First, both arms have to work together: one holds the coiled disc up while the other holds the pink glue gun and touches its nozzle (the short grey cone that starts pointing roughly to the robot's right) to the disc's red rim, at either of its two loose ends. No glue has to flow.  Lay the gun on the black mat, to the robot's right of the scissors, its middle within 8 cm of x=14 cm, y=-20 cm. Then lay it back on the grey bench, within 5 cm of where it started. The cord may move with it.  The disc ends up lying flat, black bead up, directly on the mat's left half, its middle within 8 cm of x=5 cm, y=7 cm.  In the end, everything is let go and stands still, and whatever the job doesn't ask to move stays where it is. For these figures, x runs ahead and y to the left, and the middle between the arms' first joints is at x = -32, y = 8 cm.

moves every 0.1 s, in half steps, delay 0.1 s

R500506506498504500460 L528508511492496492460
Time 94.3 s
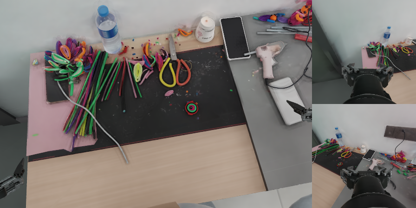C571 R598700329452558566582501558102e606670195 L405699282502557582600500498102e438652138

R500512510494508498460 L553514524485492485460
R495512512494508498465 L567506533487494483469e409478510
R493510512494508498484 L567506533487494483489e343424511
R495512512494508498494e510494502 L571520521481494485500
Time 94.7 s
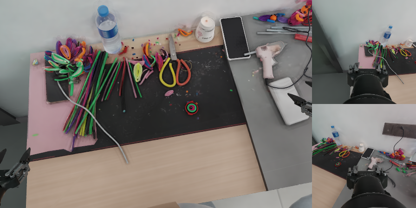C571 R599703331457561566585502552059e606671195 L414702287503565576599488506062e425651142

R493512512494508498500e512492503 L569516521483494485500
R496514510492508498500 L569514525485494485500e389494571
R493512512494508498500 L569514529483492485500e402520588
R495510514496506498500 L567512529485492487500
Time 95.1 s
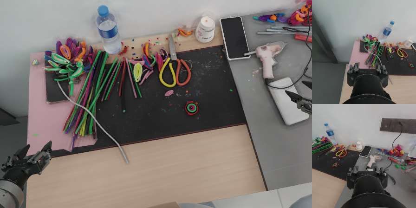C571 R598706333463565566589503546058e608670196 L428706292506574567596478516062e401647154

R493510512494508500500e514494509 L565510531485492487500
R497512514492508498500e552452498 L569512529485490485500e441544611
R496514510494506498500 L563510531487490487500e439528615
R496520504492506496500 L561518527483490487500
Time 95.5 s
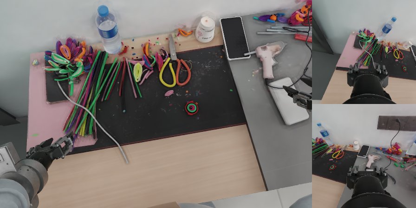C571 R598707336467568566591504541058e615664198 L441708298509581558592471526062e392659175

R494520506492508498500e574418509 L565518531483488487500
R494518506490506496500e567424519 L563514533485488487500e505560610
R496520504490506496500 L567514531485488487500e507546608
R496516506492506496500 L561518529484486489500
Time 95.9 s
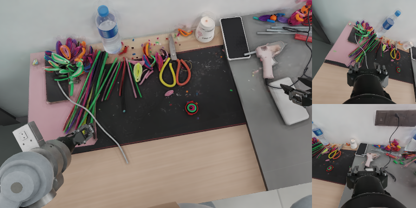C571 R598710338473571565594505534058e626651200 L453711303511586549586467539062e392670197

R496516508492506498500e541454528 L567518527485486487500
R496516508492506498500e540454534 L565518527482486489500e511518607
R498516508492506496500 L565518529482486489500e470474629
R496516508492508496500 L557518529482486493500
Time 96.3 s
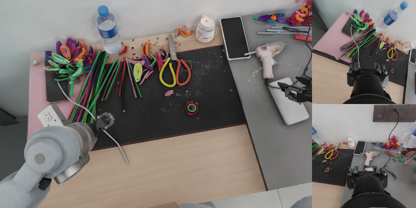C571 R598713340478575562596505528058e633644206 L468714308515591540578464551062e396676218

R495514512494508498500 L559522525482486493500
R493514512494506498500 L563520525482484491500
R496514510494508498500e524474539 L563522525482484491500e511472601
R497514512494508498500e524472541 L561520525482484493500e519474597
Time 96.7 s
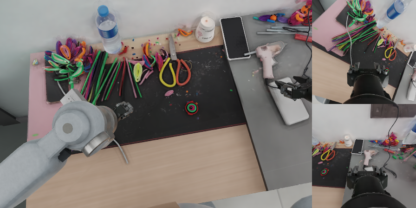C571 R597716343483578561598505522058e637641212 L481718313518594529569467564062e396671240

R498516510492506498500 L559520525482484495500
R500516510492506498500 L563522523482484495500
R499512512494508498500e518476545 L565522521482482495500e545490570
R497512512494508498500e524462553 L563522521482482495500
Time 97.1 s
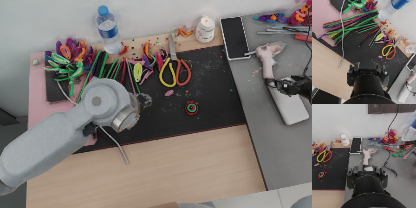C571 R596719345487581558599505515058e640638220 L495722317520596519559473576062e403669255

R498516510492506496500 L563522523484482495500
R500516510492508496500 L563524519482482495500e554494553
R499512514494508496500e517462559 L563522519482482495500e552488554
R497512514494508498500e519446567 L561520525482482497500
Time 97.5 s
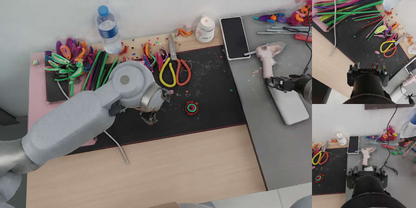C571 R596721347492584554600504509058e643633230 L509725320522597510548480585062e415669266

R502516510492506496500 L563522521482482497500
R502518508492508496500 L563522521482482497500
R501512512494508498500e507448568 L557520519484482499500e554484541
R500508510e505450554 L535514516490488500500e528476535
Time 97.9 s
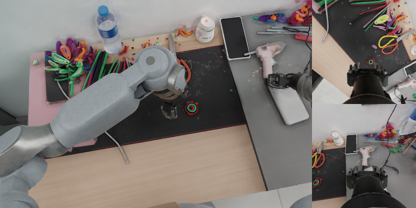C571 R595724349496586551600503503058e646624241 L523729323524597501537490592062e427668273

R504508506496502496500 L523512515492492502500
R504510504496504498500 L526514511490490500500
R502506506498504498500 L532510509492492500500
R504506504498504498500 L522508509494492500500
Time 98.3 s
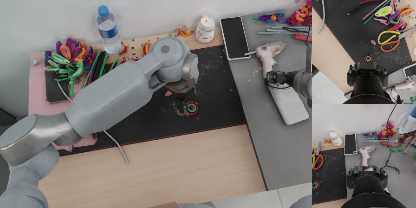C571 R596726350498587549600502500058e646616250 L529731325524597497533495594062e433666278

R502504504 L518506507496494500500
R502502504498502498500 L514504507496494500500
R502502502 L514504507496494500500
R502502502 L512502507e510492510
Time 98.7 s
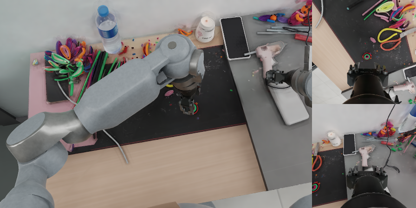C571 R595726351500588548600501499058e645612255 L532732326524597495529498596062e437666279

R502504502 L510502506498496500500e508492508
R500504502498502498500e495480524 L508504506498496500500
R502504500e495480524 L510504504
L506502502
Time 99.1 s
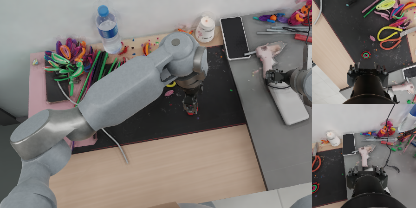C571 R595727351501588547600500498058e645610258 L534732327525597494527499596062e439666280

hold
hold
hold
hold
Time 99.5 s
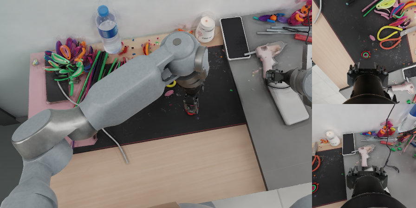C571 R596727351501588547600500498058e644608261 L534732327525597494527499596062e439666280

R498512510 L494512502
R495524520 L488522501498498500500
R501532520 L482528499
R501534518 L482528501
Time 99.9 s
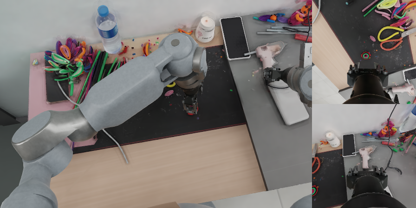C571 R595730354500588548600501497058e640603270 L533736327525597494526500596062e439667279

R501532518 L484526501
R501526514 L488524501500498500500
R501522512498502500500 L490518502
R500512506 L494510500
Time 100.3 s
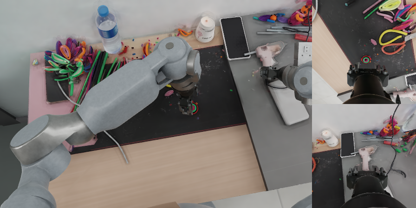C571 R594736357501588547600501497058e636600279 L531740327525597494525500597062e438668277

R502510506 L496510500
R502510506 L496510500
R502512506 L496512500
R500510506 L496512502
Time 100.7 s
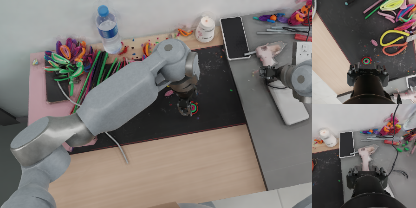C571 R595737359501588547600501497058e634600283 L530742327525597494525500597062e438669277

R500510504 L496512500
R500510506 L498512500
R502508504 L498508500
R502504502 L498504500
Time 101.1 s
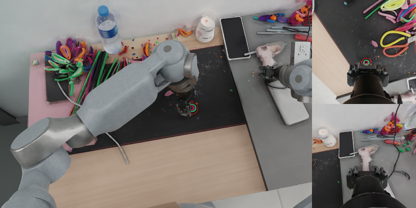C571 R594739360501588547600501497058e633601285 L530743328525597494525500597062e438670276

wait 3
L500504498
L502506496
L502508496
L500506498
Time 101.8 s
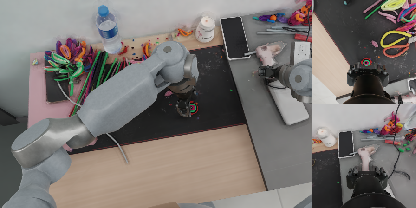C571 R595739360501588547600500497058e633601285 L530744327525597494525500597062e438670276

L500506500
L500506500
L500506498
L500506498
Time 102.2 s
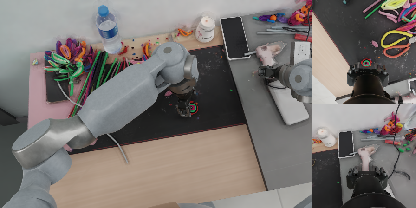C571 R595739360501588547600500497058e633601285 L530745327525597494525500597062e438670276

L500508500
L500508500
L500500500
hold
